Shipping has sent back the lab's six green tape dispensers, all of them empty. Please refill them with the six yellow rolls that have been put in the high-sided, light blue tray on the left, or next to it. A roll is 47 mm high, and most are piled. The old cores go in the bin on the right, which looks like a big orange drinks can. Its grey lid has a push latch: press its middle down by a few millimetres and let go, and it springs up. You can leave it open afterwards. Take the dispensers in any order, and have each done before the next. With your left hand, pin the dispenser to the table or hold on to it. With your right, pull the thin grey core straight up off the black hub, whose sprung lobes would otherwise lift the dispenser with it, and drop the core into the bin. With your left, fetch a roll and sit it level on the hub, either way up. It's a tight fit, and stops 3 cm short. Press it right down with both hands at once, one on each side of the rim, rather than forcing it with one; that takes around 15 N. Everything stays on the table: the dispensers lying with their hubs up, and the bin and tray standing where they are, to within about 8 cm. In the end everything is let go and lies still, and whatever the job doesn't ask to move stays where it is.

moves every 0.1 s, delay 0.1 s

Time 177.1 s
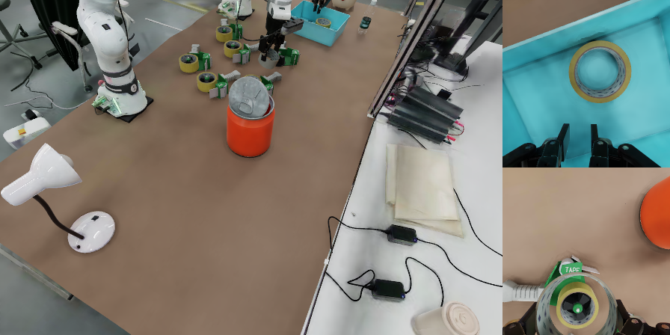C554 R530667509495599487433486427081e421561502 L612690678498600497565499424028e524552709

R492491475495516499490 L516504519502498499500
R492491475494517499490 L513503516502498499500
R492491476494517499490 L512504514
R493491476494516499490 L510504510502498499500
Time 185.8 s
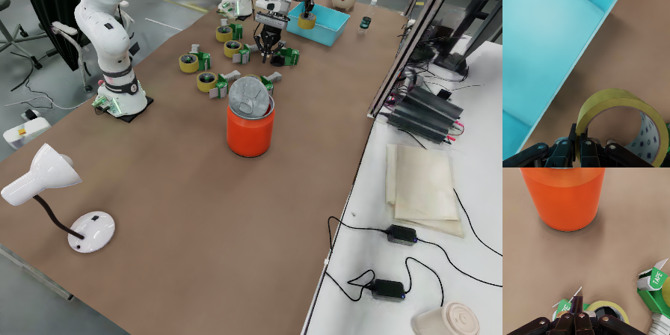C554 R525669508482590460404492527000e426567510 L587680638500600500503500400008e513549705

R509509530506498498500 L485507471500511500493
R508509531508497497500 L484506471500512500493
R508510532509497496500 L484506471499512500493
R508510531511497494500 L484506470499511500493
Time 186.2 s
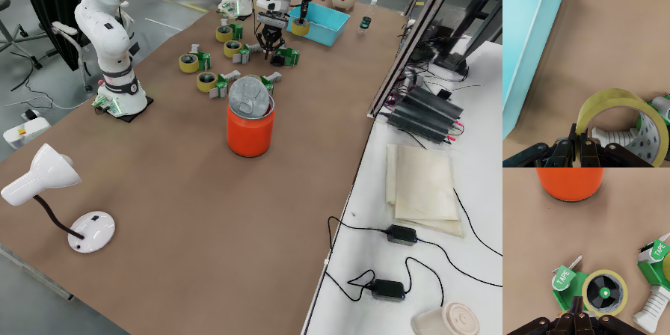C554 R528673522486594469403493523000e427569512 L580683626500600500485500401008e515551701

R507510530511497494500 L484507470500511500493
R506510530513497493500 L483507470500511500493
R506510531513497493500 L484506470500511501493
R507510531514496492500 L484506471500511501493
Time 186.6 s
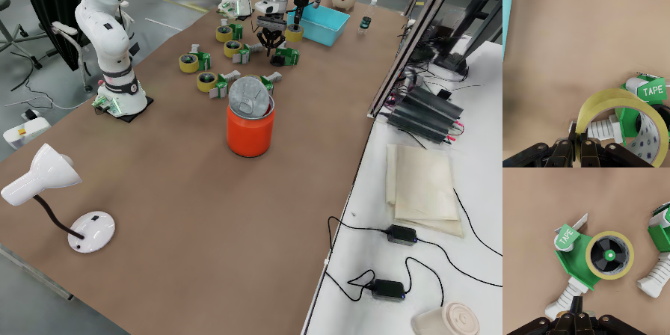C554 R532678536496599486402499518000e426568512 L572685614500600500469500405008e517552696

R507510531513496492500 L484506471500511500493
R506510531513497492500 L484506472500511500493
R506510531513497492500 L486505474500510500493
R506509529513497492500 L489505477500509500493
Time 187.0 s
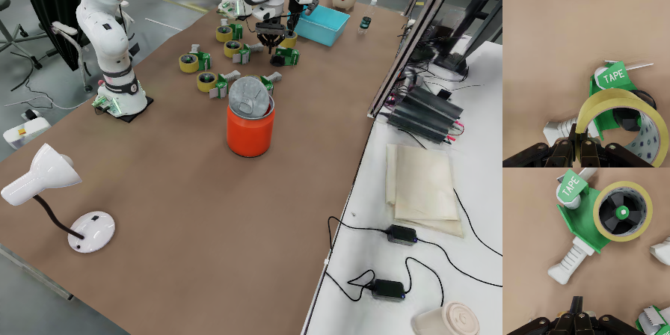C554 R535682549508600505401507514000e426567511 L565688602500600500454500411008e520555690

R505508525511497493500 L490504481500507500493
R503505514506498496500 L494502489500504500493
R503504513505498496500 L495502491500503500493
R504503513506498496500 L495502490500504500493
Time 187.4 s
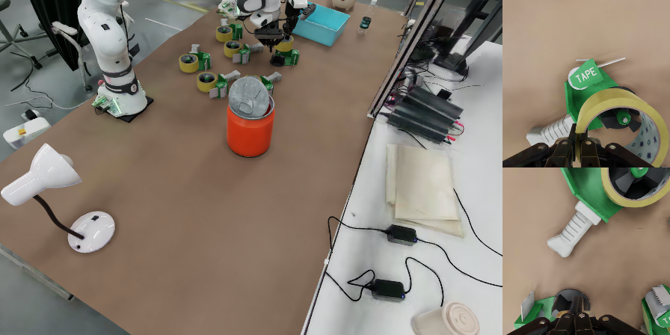C554 R537685558515597518402513512000e427568510 L561689596500600500446500416008e521557686

R503504513506499496500 L494502489500504501493
R502504509504499497500 L497502492
R502501509503499497500 L499501495500502500493
R502501508503499497500 L497501495
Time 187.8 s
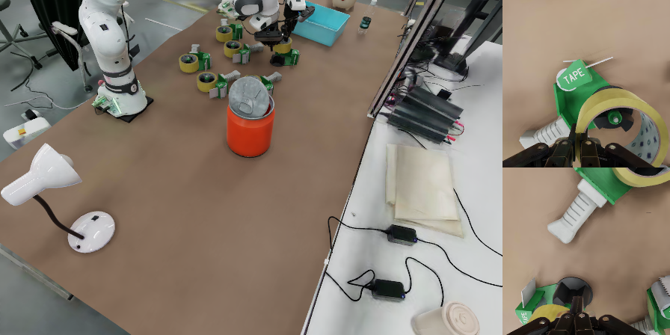C554 R538687564520595526402517512000e428569510 L559690592500600500442500418008e522558684

R502502506503499498500 L497501495500502500493
R501502505503499498500 L499501497
R502502506503499498500 L501501498
R502502506502499497500
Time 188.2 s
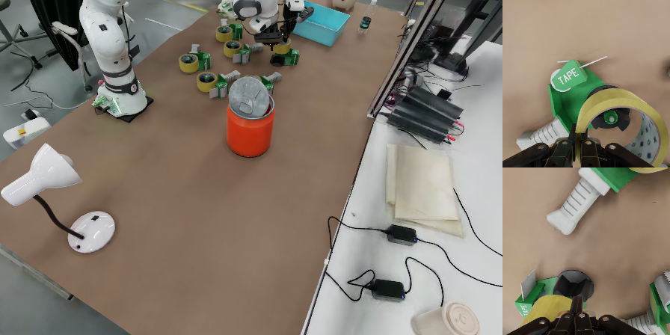C554 R539688566522593530402519511000e429569510 L558690591500600500441500419008e522558684

R501501503
hold
hold
hold
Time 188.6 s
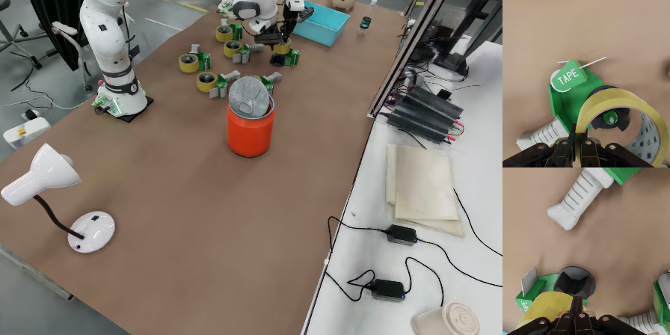C554 R539688568523592531403521511000e429570510 L558690591500600500441500420008e522558684

hold
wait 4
L498509501
L496518503
L496523502
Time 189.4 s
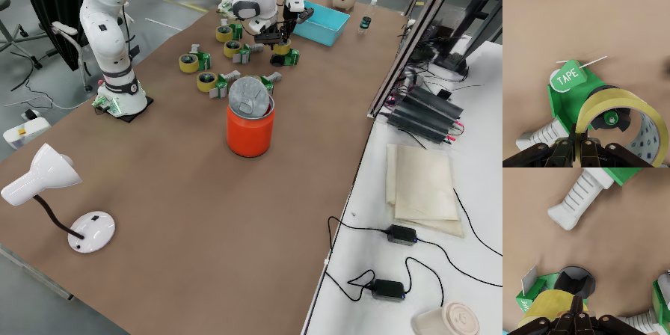C554 R539688567523592531403521511000e429570510 L558692591500600501440500420008e523559683

L498520500
L500514500
L501513500
L501507500
